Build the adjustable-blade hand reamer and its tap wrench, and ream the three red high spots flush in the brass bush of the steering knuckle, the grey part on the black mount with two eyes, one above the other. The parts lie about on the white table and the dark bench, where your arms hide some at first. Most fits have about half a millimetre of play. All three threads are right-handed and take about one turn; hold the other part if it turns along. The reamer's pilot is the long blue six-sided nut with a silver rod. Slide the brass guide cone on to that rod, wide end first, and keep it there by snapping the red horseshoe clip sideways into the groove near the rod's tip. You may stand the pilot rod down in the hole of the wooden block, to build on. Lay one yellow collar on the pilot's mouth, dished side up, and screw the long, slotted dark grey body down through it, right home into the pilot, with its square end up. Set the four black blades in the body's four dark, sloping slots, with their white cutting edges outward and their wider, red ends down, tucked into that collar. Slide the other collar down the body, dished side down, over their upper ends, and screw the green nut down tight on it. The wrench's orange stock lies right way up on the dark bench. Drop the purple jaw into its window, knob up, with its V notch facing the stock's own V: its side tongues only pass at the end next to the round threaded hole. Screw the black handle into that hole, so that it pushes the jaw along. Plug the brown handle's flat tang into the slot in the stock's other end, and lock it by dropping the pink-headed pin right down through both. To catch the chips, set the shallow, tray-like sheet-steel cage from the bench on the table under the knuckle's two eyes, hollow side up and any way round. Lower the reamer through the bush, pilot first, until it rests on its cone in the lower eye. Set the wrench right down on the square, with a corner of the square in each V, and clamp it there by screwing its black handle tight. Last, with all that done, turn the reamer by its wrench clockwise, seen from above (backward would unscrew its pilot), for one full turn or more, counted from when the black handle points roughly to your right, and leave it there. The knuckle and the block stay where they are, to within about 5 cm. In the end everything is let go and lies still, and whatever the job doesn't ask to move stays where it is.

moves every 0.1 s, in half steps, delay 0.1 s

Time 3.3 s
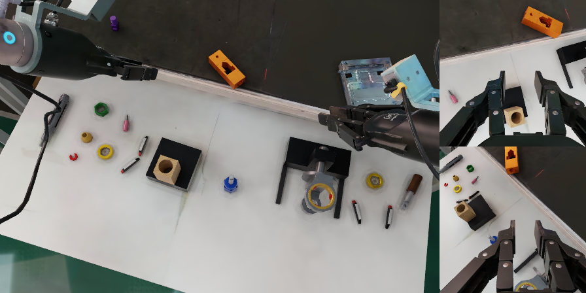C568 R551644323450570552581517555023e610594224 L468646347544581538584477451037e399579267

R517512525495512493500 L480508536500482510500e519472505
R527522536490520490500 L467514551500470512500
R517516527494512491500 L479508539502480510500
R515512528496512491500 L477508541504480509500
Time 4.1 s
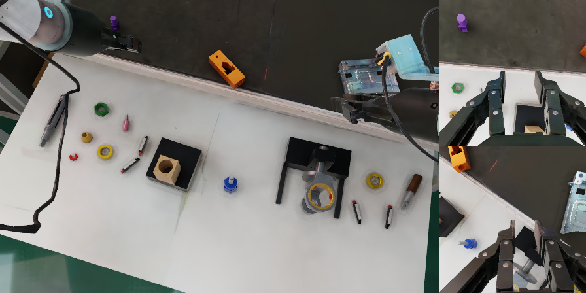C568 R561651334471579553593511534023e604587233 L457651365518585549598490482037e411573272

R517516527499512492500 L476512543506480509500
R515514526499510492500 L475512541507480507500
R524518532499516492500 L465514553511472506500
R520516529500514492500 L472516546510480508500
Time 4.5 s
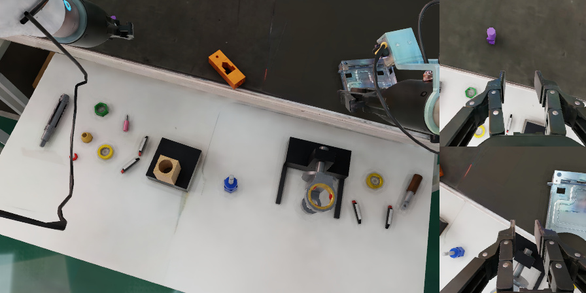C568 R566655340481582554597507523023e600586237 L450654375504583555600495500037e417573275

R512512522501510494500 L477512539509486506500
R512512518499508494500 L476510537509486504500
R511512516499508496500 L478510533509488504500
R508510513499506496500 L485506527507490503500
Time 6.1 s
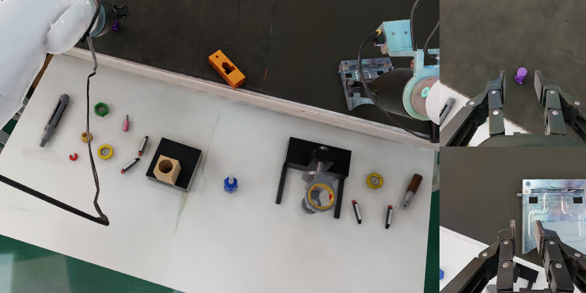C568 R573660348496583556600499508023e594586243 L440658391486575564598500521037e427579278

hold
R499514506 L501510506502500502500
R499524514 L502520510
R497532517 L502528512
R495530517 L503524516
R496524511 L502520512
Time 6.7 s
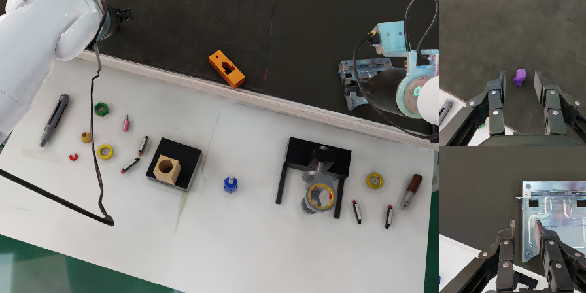C568 R573665351496583556600499508023e593588245 L440662393485575565598501521037e428582279

R498518509 L502514510
R498516511 L500510510
R498514509 L500510510
R498514509 L501510508
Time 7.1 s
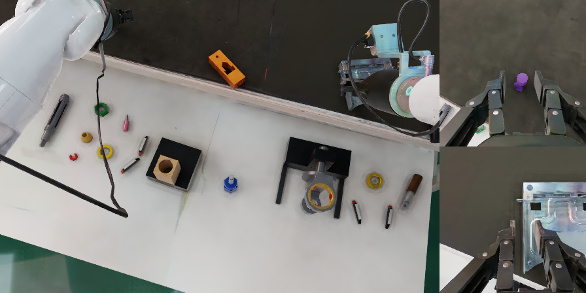C568 R572668353496583556600499508023e591591246 L439665395485574565598501521037e430584280

R499510506 L503508506
R499510504 L503506506
R497510507 L503508506
R499508504 L503506504
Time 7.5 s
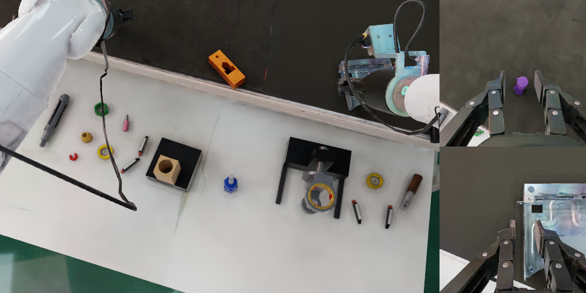C568 R572670355496583556600499508023e590592247 L439666396485574565598501521037e432585280

R498504502 L502504502
hold
hold
hold
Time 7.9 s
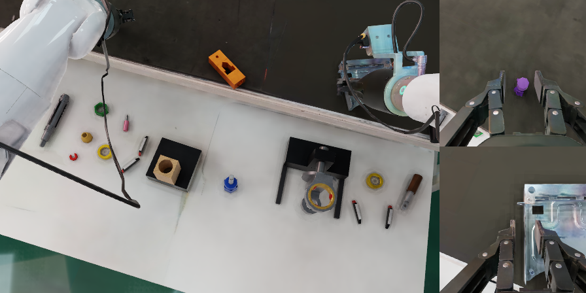C568 R572671355496583556600499508023e589592247 L439667397485574565598501521037e432586280

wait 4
R500500500502502500477 L500500500500502500463
R500500500502502500477 L500500500500502500463
R502500498500500500488 L500500500500500500475
L500500500500500500487
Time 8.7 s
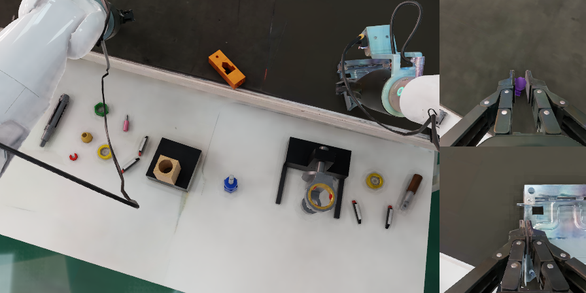C568 R571671355496582557600499508002e589592247 L439667397486574565598501521014e432586280

L500500500500500500487
L500500500500500500487
hold
hold
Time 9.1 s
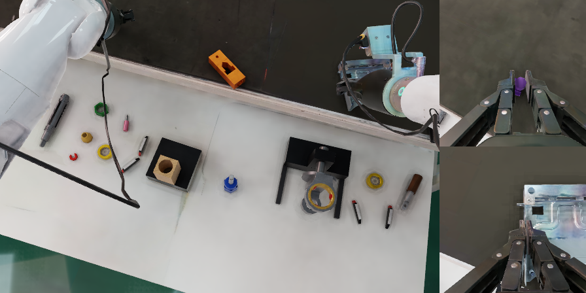C568 R572671355496582557600499508002e590592247 L440667397486574565598501521014e432586280

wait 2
R499482496500498500499 L502490498
R498466490498496498499 L506480497
R491454471496490501499 L510474498500502500490
R481452455494484501499 L511476496
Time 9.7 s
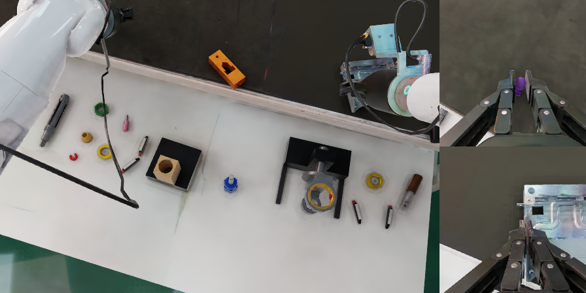C568 R572668352496583555599498510002e590590247 L440665396486574565598501520014e432585280

R489466461494486501499 L509484496500502500490
R490470459494486501499 L517484493500506500490
R484468446494482503499 L524484489500508500490
R483464440494480503499 L526482489500506498490
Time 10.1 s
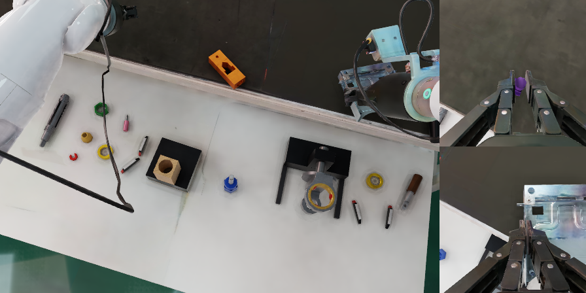C568 R569662342489586549597499522002e593585244 L444662395488575566599501517014e432582280

R491474461496486501499 L517488493
R488474459496486503499 L519486490498504500490
R480470447496480503499 L526486487498508500490
R483466440496480503499 L534482487500510500490
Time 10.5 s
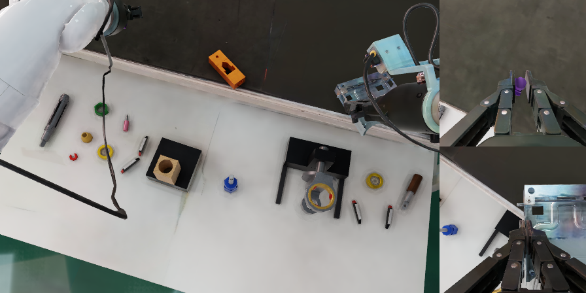C568 R566657332482588544594501535002e597581240 L448659393491575565599501513014e431581279

R489474461498486502499e516472477 L519488490500506500490
R489474461499486504499e519470472 L521486490500506500490
R484466448501480504499 L532484486500508500490
R483464444501480504499 L538482485500510500490
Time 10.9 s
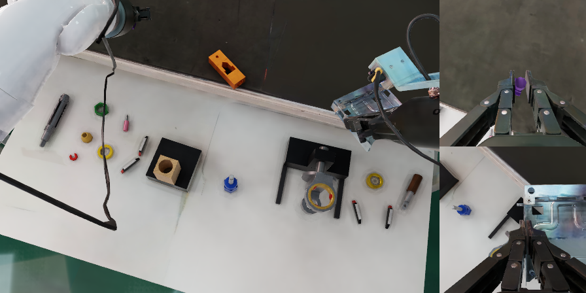C568 R563652321476589539588504547002e601577235 L454657390494575565600501507014e429579279

R485478440497478505499 L535484483500510500490
R481488434497476505499 L535482483500512500490
R482494436497480507499e522486463 L536482485500510500490
R485510440497480507499e522490463 L534484485500510500490
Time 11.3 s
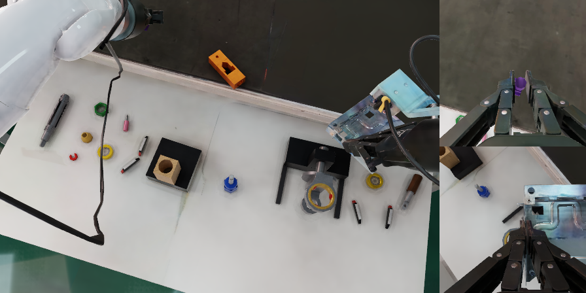C568 R560649307467589532579507561002e605576230 L462654387500576566600501499014e429577278

R485520444495482507499 L535484483500510500490
R485528442493482507499 L535484483500510500490
R488522459495488505499 L521488490500506500490
R488522459497488507499e512500479 L521492490500508500490
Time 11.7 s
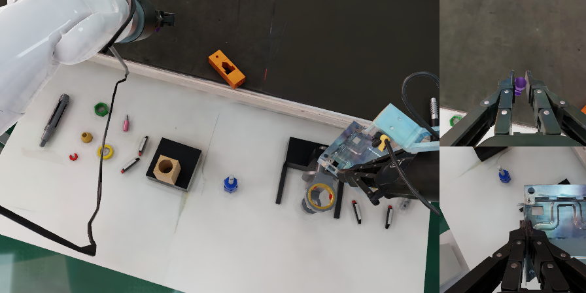C568 R557654295460589524570512570002e608577225 L469651384504576565600501493014e428575278

R484528448495484507499e514502475 L526494489502510500490
R487530441493484507499 L532494486502510500490
R487518464497488507499 L521494492
R488524459495490507499 L523494494500506500490
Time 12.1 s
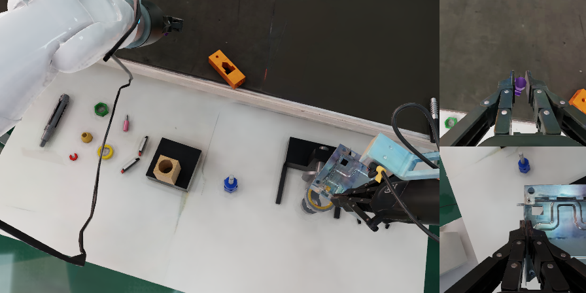C568 R555659285455588516561517577002e611579221 L475651381508576565599501486014e427575278

R484528448496484509499 L532494488502510500490
R485534440496484509499e512508479 L538494485502510500490
R483534442496486509499e512506477 L534498487502510500490
R484528446496486509499 L534500487502510500490
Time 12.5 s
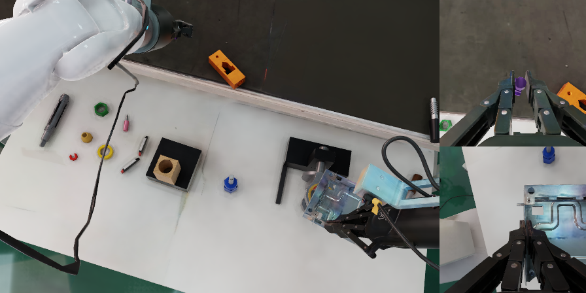C568 R553666274449586508551523583002e613582218 L481651378512575565598501480014e427575278

R483530444496486511499 L538504485500512500490
R490524457495490507499 L523504492500508500490
R490526457495492507499 L527504491502508498490e498514502
R484530450498488509499 L534504485502510500490
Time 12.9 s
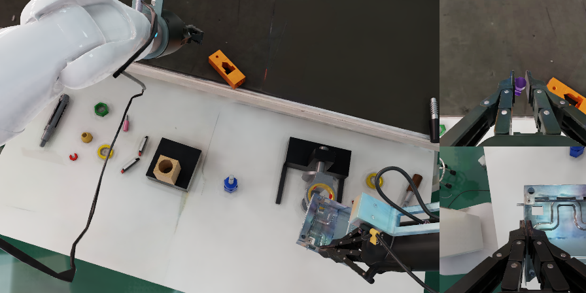C568 R551672264444583500542528587002e615586215 L487651375517575564596501473014e427575278

R484536438496486509499e507512482 L534506485502510500490
R489522461497492507499e502500491 L523502492500506500490
R492532481503494506499 L530504488502508500490
R491550485507492507499 L543506482502512500490
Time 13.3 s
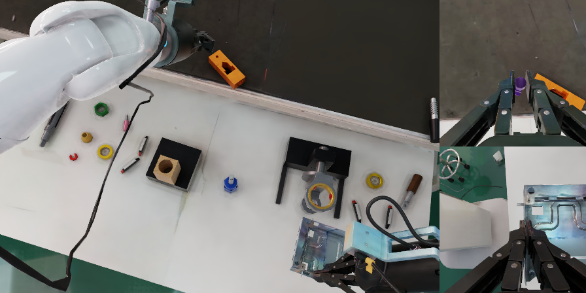C568 R548679254440580494532531589002e616588212 L494653373521574563595501467014e427577278

R494548479503494506499 L538506485502512500490
R499552494506498501499 L528506489502508500490
R502562512512498500499 L530506488502508500490
R507572513514498499499 L530506488502510500490
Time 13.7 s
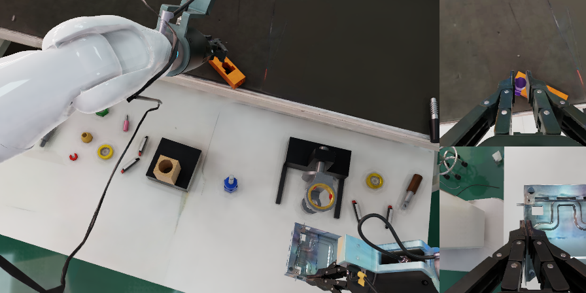C568 R548689252439579496527526593002e617593210 L501654369526574563592501461014e427579278

R503546507508500500499 L521504492502506500490
R501546506510500498499 L517504495502504500490
R501560514514498497499 L521506494502506500490
R507572513514498497499 L526508489502508500490
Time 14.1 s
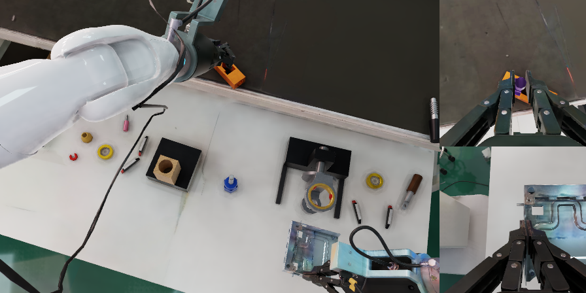C568 R549701254440580502526517595002e617598207 L505655367529573562590501457014e428580279

R503546507510500498499 L517506493502506500490
R501540508507500497499 L508504499
R502544512509498496499 L504504499
R502546510509500496499 L504504499
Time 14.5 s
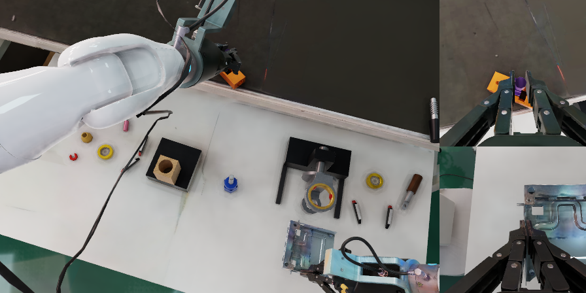C568 R550712256442581507525509596002e617602205 L509657366531572561589501454014e428581279

R500536508508500499499 L504504499502502502490
R499528506508500499499 L504502499
R501514506
R499510504502500500499 L500502502
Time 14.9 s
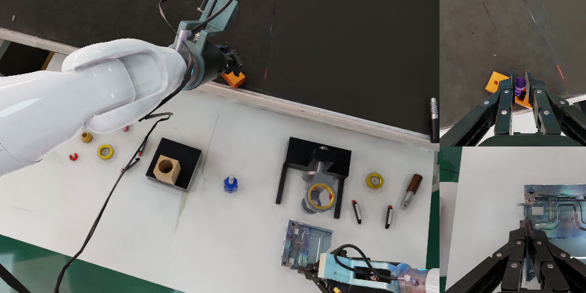C568 R550719257443582511525504597002e617605204 L509657365531572562588502453014e428582279

R501512506504498497499
R500516508 L502504500
R497514507504500499499
R499514504 L502504500
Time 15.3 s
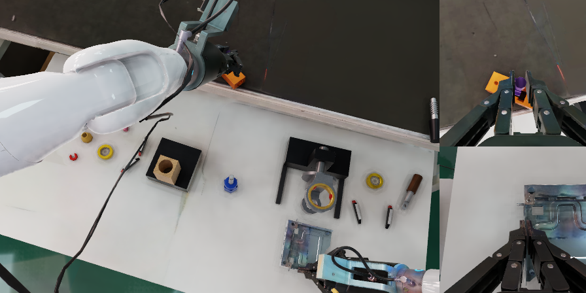C568 R551721258445582512524502597002e617606204 L509658366531572562588502453014e428582279

R499514504504500499499
R499508506
R497502505
R497500505
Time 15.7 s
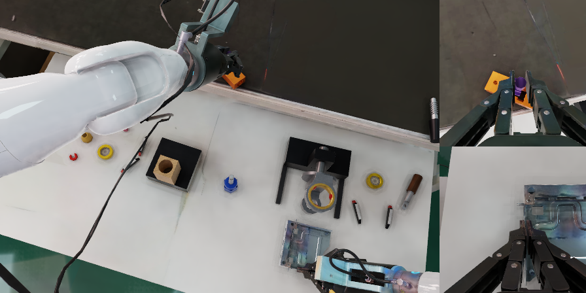C568 R551724258445582514524500597002e617607204 L510658365531572562588502453014e428582279

R499500504
R499498504
R499498506
R499500504
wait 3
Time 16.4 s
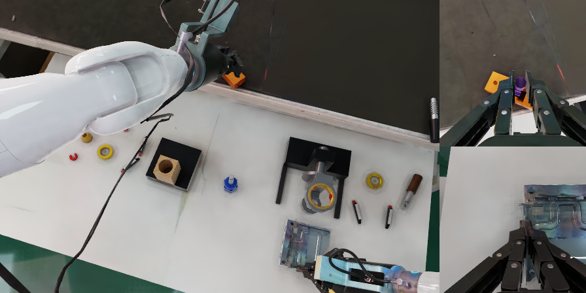C568 R551724258445582514524500597002e617608204 L510658366531572562588502453014e428582279

hold
R498510509
R497520517
R494524523500502500499
R495524525
R498516535
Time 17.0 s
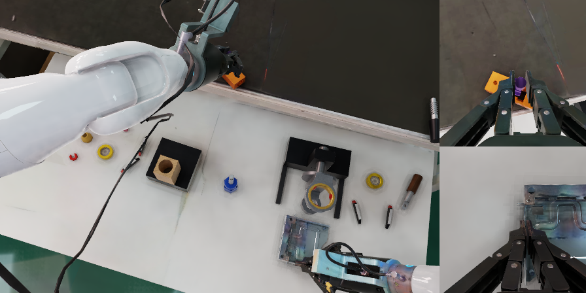C568 R551728262445582515525499597002e615610208 L510658366531572562588502453014e428582279

R502508540
R505500546
R505498548
R500498531
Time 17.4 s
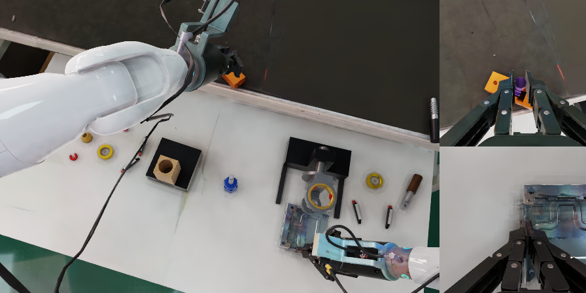C568 R553730271446583515525499597002e612613214 L510658366531572562588502453014e428582279

R499498525
R503498526
R504498530
R497498519
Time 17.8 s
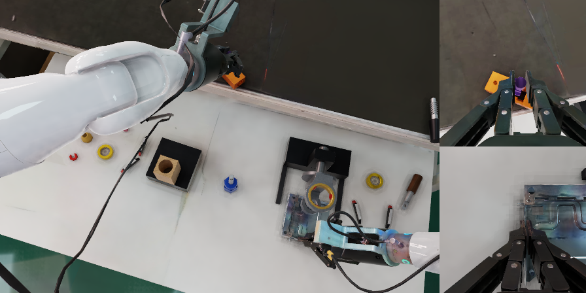C568 R554730277446583515525499597002e608615220 L510658366531572562588502453014e428582279

R499498514
R501498514
R501498516
R501500514
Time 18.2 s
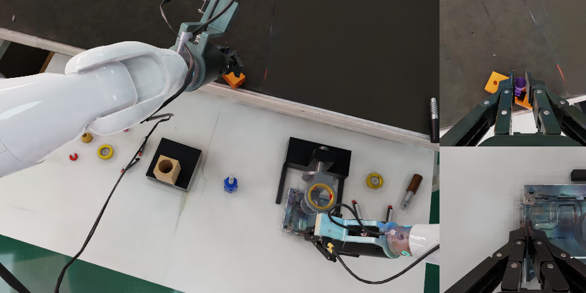C568 R554730280445583515525499597002e606616223 L510658366531572562588502453014e428582279

R500500512
R498500509
R497500507
R499500504
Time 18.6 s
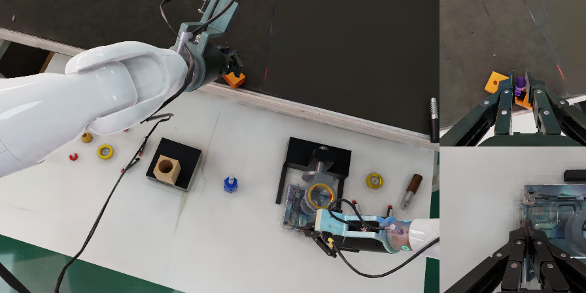C568 R555730282445582515525499597002e604617226 L510658366531572562588502453014e428582279

hold
hold
hold
R502500498500500500516
R502500498500500500516
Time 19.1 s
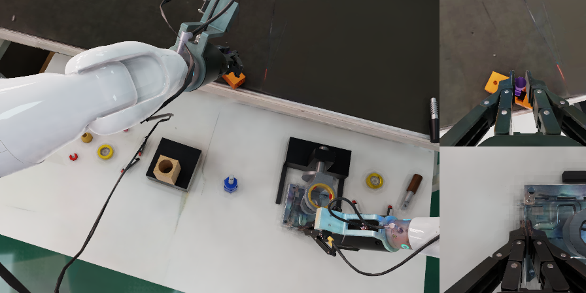C568 R554730283445582515525499597003e604617226 L510658366531572562588502453014e428582279

R500500500500500500513
hold
hold
hold
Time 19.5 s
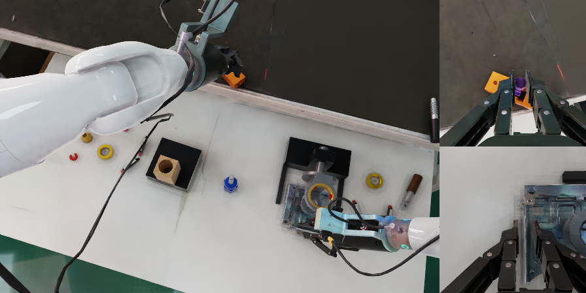C568 R554730282445582515525499597017e604617226 L510658366531572562588502453014e429582279

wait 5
L502506498494502503490
L503510493491502508490
L504506491489500508490
L506506491488500510490
L503506495493500505490
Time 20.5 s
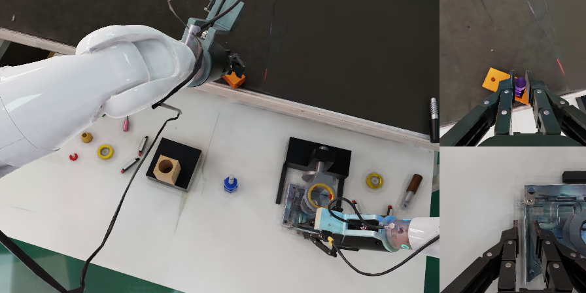C568 R554730282445582515525499597017e604617226 L510660365528577557588504452014e434580280

L505502495
L498504498
hold
L500502500
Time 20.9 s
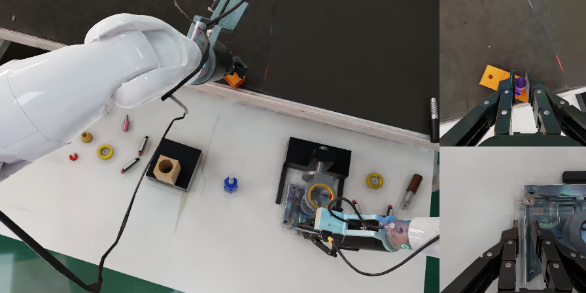C568 R554730282445582515525499597017e604617226 L510661364527579555587504452014e437579280

L500502500
L500502502
L500502502
hold
L500502502
hold
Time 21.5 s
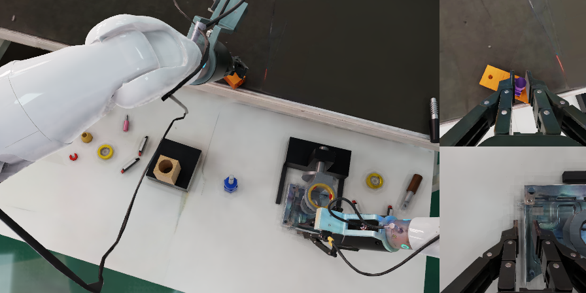C568 R554730282445582515525499597017e604617226 L511662364527579555588504452014e437580280

L500502502
hold
L502502502
hold
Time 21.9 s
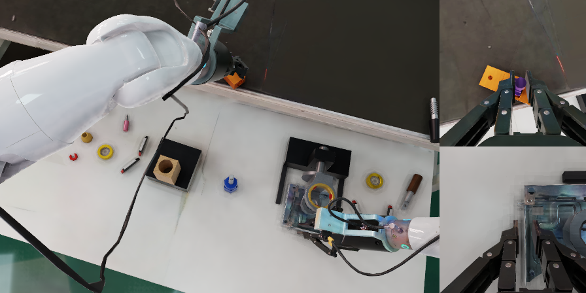C568 R554730282445582515525499597017e604617226 L511662364527579556587504452014e437580280

hold
L498502500502500498490
L498504500505500495490
L496504499507500493490
